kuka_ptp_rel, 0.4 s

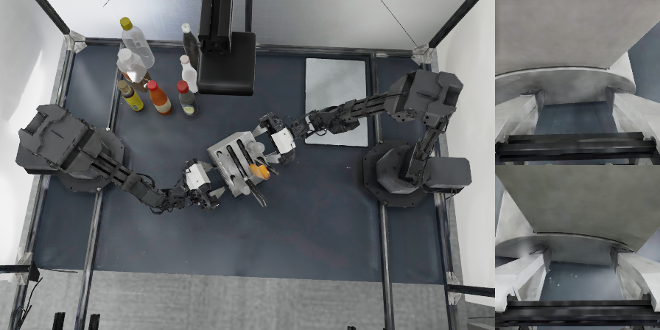R joints -23 15 45 -59 -38 2, 48 -32 62, -26 80 -55, 77 51 38, 62. L joints -27 19 43 102 49 -147, -42 68 42, 46 -70 -55, -85 -53 -3, 61. Camera -267 -27 1037, 26 1 -96, 5 -100 0

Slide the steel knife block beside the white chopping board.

R: PTP_REL {A1 -9.35, A2 -4.10, A3 7.37, A4 -7.17, A5 -5.18, A6 -1.59}
R: GRIP(61.7)
L: PTP_REL {A1 6.45, A2 4.21, A3 -8.96, A4 1.40, A5 -4.41, A6 5.56}
L: GRIP(61.9)
